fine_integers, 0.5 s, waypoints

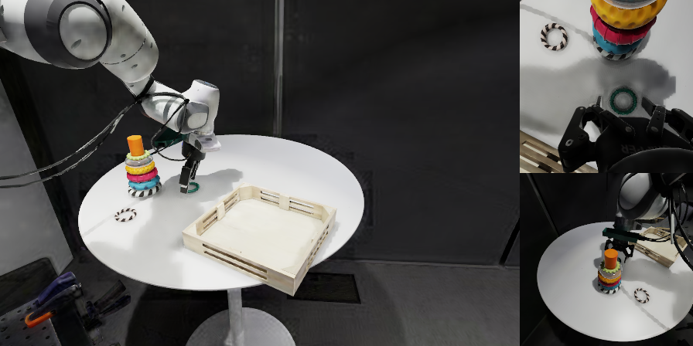R 605 305 16, -20 19 -96, 75 67 -2, 88. Camera 184 -484 528, 61 64 -48, 72 -69 -1
60542,30543,1612,-11782,-26237,-1389,8780

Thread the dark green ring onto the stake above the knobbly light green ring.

61246,30699,1212,-11800,-26433,-1561,4785
